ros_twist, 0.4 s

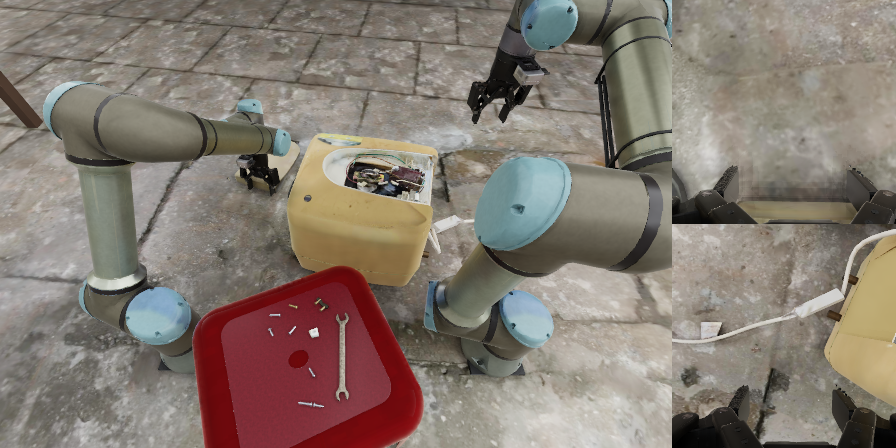R 451 -377 399, -1 0 -100, -17 99 0, 70. L 550 292 22, -26 3 -96, 35 93 -7, 88. Camera -271 1 888, 61 1 -79, 1 -100 -1

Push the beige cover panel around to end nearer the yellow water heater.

right_twist: {linear: {x: 0.000, y: 0.000, z: 0.000}, angular: {x: 0.00, y: 0.00, z: 0.00}}
right_gripper: {position: 0.070}
left_twist: {linear: {x: 0.050, y: -0.014, z: -0.001}, angular: {x: 0.00, y: 0.00, z: -0.04}}
left_gripper: {position: 0.088}
